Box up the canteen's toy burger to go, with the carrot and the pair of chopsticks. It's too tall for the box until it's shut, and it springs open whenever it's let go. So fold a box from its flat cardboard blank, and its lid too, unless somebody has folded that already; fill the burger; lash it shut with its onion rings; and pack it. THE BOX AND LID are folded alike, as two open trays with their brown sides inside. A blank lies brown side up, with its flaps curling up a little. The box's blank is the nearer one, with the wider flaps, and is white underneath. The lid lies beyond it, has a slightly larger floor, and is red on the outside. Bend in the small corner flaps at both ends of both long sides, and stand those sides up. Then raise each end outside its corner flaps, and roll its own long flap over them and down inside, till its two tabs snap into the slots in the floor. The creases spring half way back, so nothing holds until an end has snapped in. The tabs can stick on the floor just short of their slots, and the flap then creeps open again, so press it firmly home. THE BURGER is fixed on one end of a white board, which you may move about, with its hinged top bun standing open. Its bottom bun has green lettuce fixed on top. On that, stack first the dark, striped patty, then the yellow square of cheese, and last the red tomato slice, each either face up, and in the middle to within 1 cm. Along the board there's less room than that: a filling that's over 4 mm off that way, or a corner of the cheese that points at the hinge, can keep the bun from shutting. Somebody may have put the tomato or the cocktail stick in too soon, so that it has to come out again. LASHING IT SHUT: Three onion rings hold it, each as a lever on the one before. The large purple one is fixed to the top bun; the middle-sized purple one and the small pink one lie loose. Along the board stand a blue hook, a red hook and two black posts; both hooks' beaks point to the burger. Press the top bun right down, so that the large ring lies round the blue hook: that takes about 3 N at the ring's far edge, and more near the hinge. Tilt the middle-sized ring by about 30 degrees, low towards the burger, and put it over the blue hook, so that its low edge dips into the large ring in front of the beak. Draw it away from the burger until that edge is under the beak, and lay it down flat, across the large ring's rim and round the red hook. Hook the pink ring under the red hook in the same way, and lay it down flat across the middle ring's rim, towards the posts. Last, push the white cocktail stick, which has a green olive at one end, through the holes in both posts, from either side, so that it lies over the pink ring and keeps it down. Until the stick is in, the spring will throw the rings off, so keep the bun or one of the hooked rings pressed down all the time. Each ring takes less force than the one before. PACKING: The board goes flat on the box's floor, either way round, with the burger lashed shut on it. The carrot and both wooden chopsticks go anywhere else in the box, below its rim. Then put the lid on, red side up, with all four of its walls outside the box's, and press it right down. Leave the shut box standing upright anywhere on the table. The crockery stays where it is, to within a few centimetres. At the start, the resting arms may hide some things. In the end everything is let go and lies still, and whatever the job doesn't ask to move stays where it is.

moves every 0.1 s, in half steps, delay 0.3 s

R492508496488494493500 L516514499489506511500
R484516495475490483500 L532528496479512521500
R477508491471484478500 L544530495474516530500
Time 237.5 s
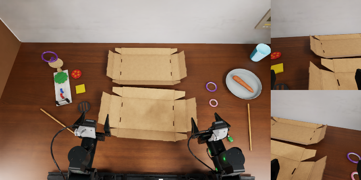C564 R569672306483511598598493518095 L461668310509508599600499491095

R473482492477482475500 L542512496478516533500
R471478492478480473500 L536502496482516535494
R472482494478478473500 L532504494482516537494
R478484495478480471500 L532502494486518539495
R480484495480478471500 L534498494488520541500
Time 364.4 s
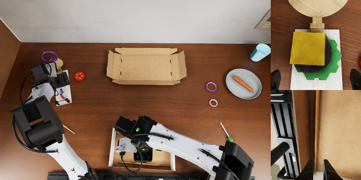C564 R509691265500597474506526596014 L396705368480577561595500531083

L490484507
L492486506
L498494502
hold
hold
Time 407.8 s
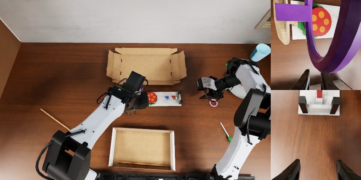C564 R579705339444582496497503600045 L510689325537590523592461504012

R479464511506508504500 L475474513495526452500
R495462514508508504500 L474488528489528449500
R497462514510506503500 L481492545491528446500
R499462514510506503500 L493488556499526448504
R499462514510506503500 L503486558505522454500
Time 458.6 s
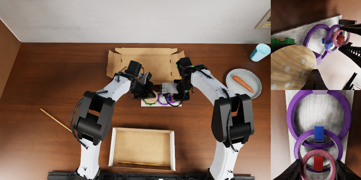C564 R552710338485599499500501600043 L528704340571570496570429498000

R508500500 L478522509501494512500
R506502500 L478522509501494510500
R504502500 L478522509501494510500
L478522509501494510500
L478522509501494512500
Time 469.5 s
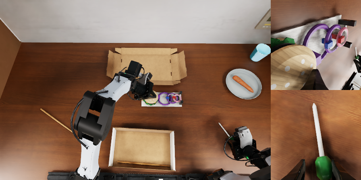C564 R612715288480577560595501531032 L529704339571570495570429498000

R500500500500500500495 L475522511501492512500
R500500500500500500495 L475522511501492512500
R500500500500500500495 L475522511501494512500
R500500500500500500495 L475522511501494512500
R500500500500500500495 L475522513503492512500
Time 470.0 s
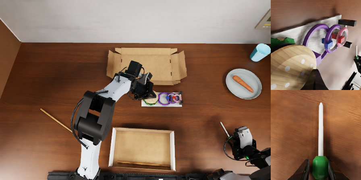C564 R612715288480577560595501531023 L529704339571570495570429498000

R500500500500500500495 L475522513503492512500
R500500500500500500495 L475522511501492512500
R500500500500500500495 L475522511501494512500
R500500500500500500509 L475522511501494512500
L475522513503492512500
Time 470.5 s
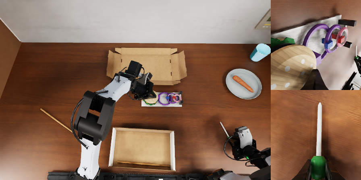C564 R612715288480577560595501531018 L529704339571570495570429498000

L475522513503492512500
L475522511501492512500
L475522511501494512500
L475522511501494512500
L475522513503492512500
L475522513503492512500
L475522511501492512500
L475522511501494512500
L475522511501494512500
L475522513501492512500
L475522513503492512500
R488468505 L475522513503492512500
R474436509 L475522511501494512500
R465422518 L475522511501494512500
R463426526506504494500 L475522511501492512500
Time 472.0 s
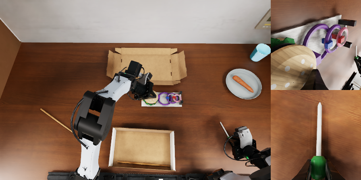C564 R611715288480577560595501530018 L529704339571570495570428498000

R447454527506510496500 L475522513503492512500
R429480526504518502500 L475522513501492512500
R433500516500520508500 L475522511501494512500
R435506514499524510500 L475522511501494512500
R433510516499526510500 L475522513503492512500
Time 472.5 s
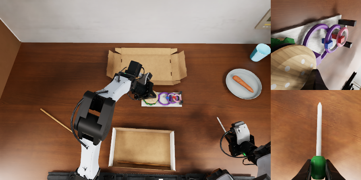C564 R602703291482576562595496531018 L529704339571570495570428498000

R429510516499528510500 L475522513503492512500
R433514514497532510500 L475522511501492512500
R437514516496538508500 L475522511501494512500
R445516515496540508500 L475522511501494512500
R451514517496544506500 L475522513503492512500
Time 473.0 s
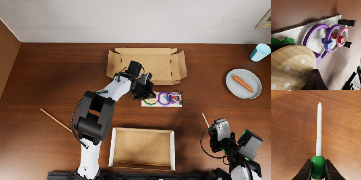C564 R582704296484573566596497527018 L529704339571570495570428498000

R459514516498546504500 L475522513503492512500
R467514516498544502500 L475522511501492512500
R489510513500542498500 L475522511501494512500
R495504516504536498500 L475522511501494512500
R493492524510530497500 L475522513503494512500
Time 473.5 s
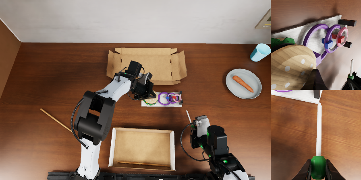C564 R565706300485573566598501520018 L529704339571570495570428498000

R490486529510522499500 L475520513503492512500
R490482529510518499500 L475522513501492512500
R488474531512514501500 L475522511501492512500
R486468537512510501500 L475522511501492512500
R486468541512508501500 L475522511501494512500
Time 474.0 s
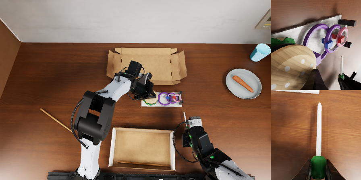C564 R562713300497577564600500505018 L529704339571570495570428498000

R486468543512504501500 L475522511501494512500
R484470541512502501500 L475522513503494512500
R486472537512502499500 L475522513503492512500
R490472533510502499500 L475522513503492512500
R492470529510502499500 L475522511501492512500
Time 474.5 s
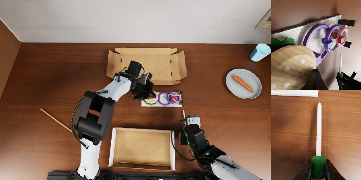C564 R561713302499576565600500502018 L529704339571570495570428498000

R492468529512502501500 L475522511501492512500
R492470527512502501500 L475522511501494512500
R491470525510502499500 L475522511501494512500
R493476520508502500500 L475522511501492512500
R497486512 L475522513503492512500
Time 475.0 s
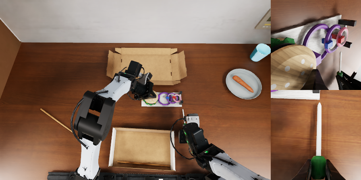C564 R560712304499576565600500501018 L529704339571570495570428498000

L475522513501492512500
L475522511501494512500
L475522511501494512500
L475522513503492512500
L475522513503492512500
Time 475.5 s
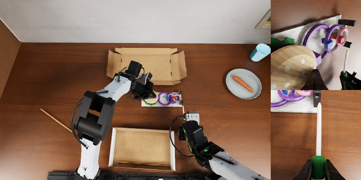C564 R559709307500573568600500500018 L529704339571570495570428498000

L475522511501492512500
R496498504 L475522511501494512500
R493498510502500500500 L475522511501494512500
R493500514504500500500 L475522513503492512500
R495500510 L475522513503492512500
R498500504 L475522511501492512500
L475522511501494512500
L475522511501494512500
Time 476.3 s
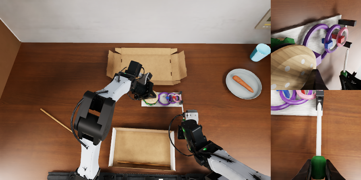C564 R558709308500572569600500501018 L529704339571570495570428498000

L475522513503492512500
L475522513503492512500
L475522511501492512500
L475522511501492512500
L475522511501494512500
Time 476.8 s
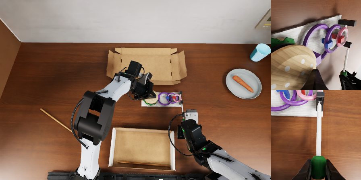C564 R558709309500572569600500501018 L529704339571570495570428498000

L475522511501494512500
L475522511503494512500
L475522513503492512500
L475522513501492512500
L475522511501492512500
R500500506 L475522511501492512500
R501502512 L475522511501494512500
R501500514 L475522511501494512500
R503498516 L475522513503494512500
R503498518 L475520513503492512500
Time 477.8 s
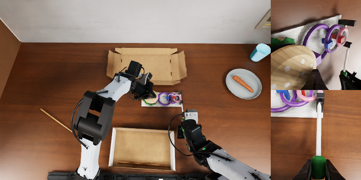C564 R558709309500572570600500500018 L529704339571570495570428498000

R503500516 L475522513501492512500
R501500512 L475522511501492512500
R498500506 L475522511501492512500
R498498504 L475522511501494512500
L475522511501494512500
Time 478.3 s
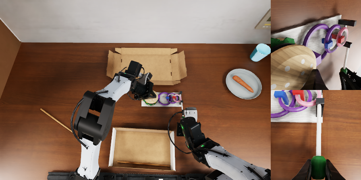C564 R558709312501571570600500499018 L529704339571570495570428498000

R498498504 L475522513503494512500
L475522513503492512500
L475522513503492512500
L475522511501492512500
L475522511501492512500
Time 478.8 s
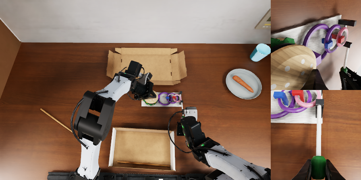C564 R558709312500572570600500500018 L529704339571570495570428498000

L475522511501494512500
L475522511501494512500
L475522513503492512500
L475522513503492512500
L475522511501492512500
R499498510 L475522511501494512500
R499500518 L475522511501494512500
R499500524 L475522513503494512500
R499500526 L475522513503492512500
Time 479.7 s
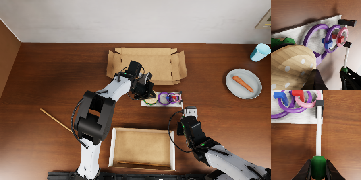C564 R558709313500572570600500500018 L529704339571570495570428498000

R499500524 L475522513501492512500
R499500520 L475522511501492512500
R499500516 L475522511501494512500
R499500516 L475522511501494512500
R499500518 L475522513503492512500
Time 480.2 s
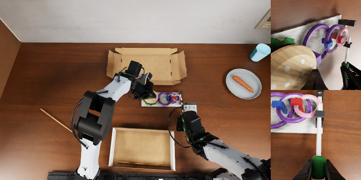C564 R558709317500572569600500500018 L529704339571570495570428498000

R499500518 L475522513503492512500
R499500512 L475522511501492512500
R498500506 L475522511501494512500
L475522511501494512500
L475522513503494512500
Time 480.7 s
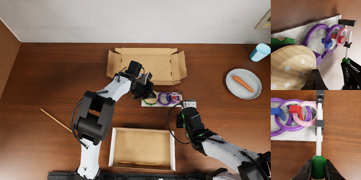C564 R558709321500572569600499500018 L529704339571570495570428498000

L475522513503492512500
L475522513503492512500
L475522511501492512500
L475522511501492512500
L475522511501494512500
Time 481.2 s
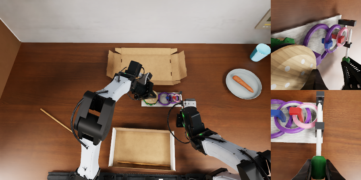C564 R558709321500572569600500500018 L529704339571570495570428498000

L475522511501494512500
L475522513503494512500
L475522513503492512500
L475522513501492512500
L475522511501492512500
R500500506 L475522511501492512500
R501502514 L475522511501494512500
R501502520 L475522511501494512500
R499500522 L475522513503494512500
R499500520 L475522513503492512500
R499500518 L475522513503492512500
R499500518 L475522511501492512500
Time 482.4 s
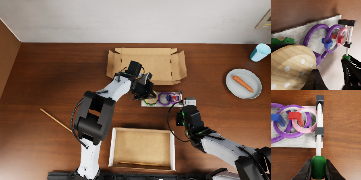C564 R558709324500571570600500500018 L529704339571570495570428498000

R499500518 L475522511501494512500
R499500516 L475522511501494512500
R499500510 L475522513503494512500
R498500504 L475522513503492512500
L475522513503492512500
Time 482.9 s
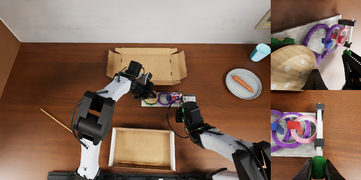C564 R558709327500571570600500500018 L529704339571570495570428498000

L475522511501492512500
L475522511501492512500
L475522511501494512500
L475522511501494512500
L475522513503494512500
L475522513503492512500
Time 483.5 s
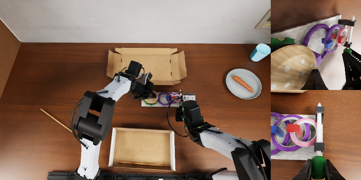C564 R558709328500572570600500500018 L529704339571570495570428498000

L475522513503492512500
L475522511501492512500
L475522511501494512500
L475522511501494512500
L475522513503492512500
R500500500500500500523 L480514509501494510500
R500500500500500500523 L486508505500496506500
R504504496498500500511 L494502504500498504500
R506508494 L500494500500500500500
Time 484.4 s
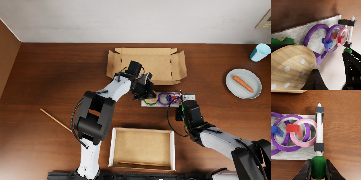C564 R558709329499571570600501501029 L529704339571570495570428498000

R503482486 L498474502
R503456480 L496456502
R498446494502494496500 L481430511
R489446515506488496500 L467402526510498499500
R487468513500482492500 L460380538520496495500
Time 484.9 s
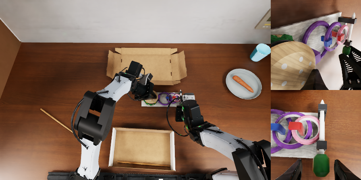C564 R559709325500576566600499501040 L529704336571570491571429500000

R482482509491470488509 L453368557529494490514
R486484509496476492509 L463372560533494486505
R481484513493468490500 L460368562535494486500
R482494509489468489505 L445382559534490492500
R481496513489466487505 L426394564534484498506
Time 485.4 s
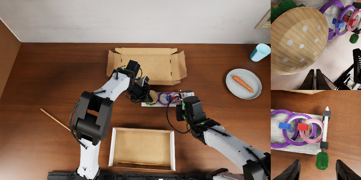C564 R556702327495576564599495513048 L521701333565575484576436509006

R481500511489466487500 L414402569534480500506
R484502509487466487505 L410408567532480502506
R484502509489468489505 L409414561530480504505
R485500511489468489500 L407416561530480506500
R488502505491476490500 L431412554532486504500
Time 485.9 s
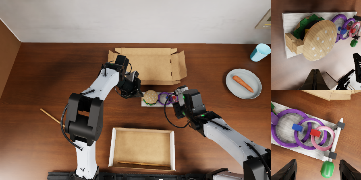C564 R553701329490582556594489533055 L508698338561579491579441516003

R488502507491476490506 L429412552532486504500
R488502507489474491506 L421410551532484506500
R484502509489470491500 L405412554531480508500
R488502509494476492500 L421412551532484506500
R488502507492476492505 L423414547530484506505
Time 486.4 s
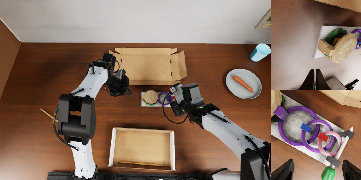C564 R551701330487586549587486548061 L495699342555584496582448524004

R488502505489474491505 L416416541529484508505
R486502509489472489500 L402416542529480510500
R488502507492478492500 L418416543531484508500
R488504507492476492505 L420416537531486508500
R486504505489474491505 L416418531529484510500
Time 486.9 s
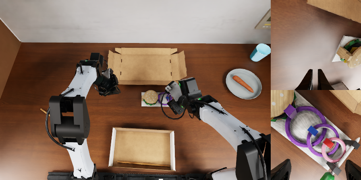C564 R548700331485590541577484562067 L480700344547588500583456534008

R484504507489470489500 L400420530527482514500
R486504507492476492500 L415420527527484512500
R486504505492476492505 L417424523525486513506
R484504503489474491505 L413424519525484513506
R480504505487470491500 L397426516525480515500
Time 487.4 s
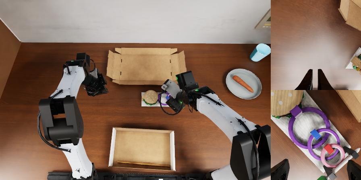C564 R547700333486594533565484575071 L463700344538592504582464545008

R482504503492474492500 L415426519525484513500
R478506503492474492506 L416430509523486515500
R476506499489472491506 L414434501519486515500
R474506503487468491500 L400436496519482517500
R480506501490474493500 L416436499519484515500
